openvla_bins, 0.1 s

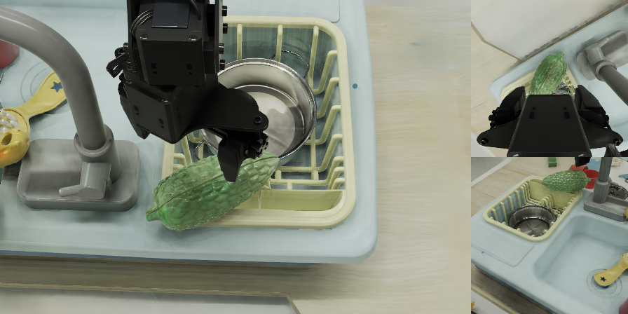R -24 -13 477, 3 51 86, -85 -44 29, 56. Camera 600, 1 -45 -89

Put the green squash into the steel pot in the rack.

129 130 130 131 134 142 255
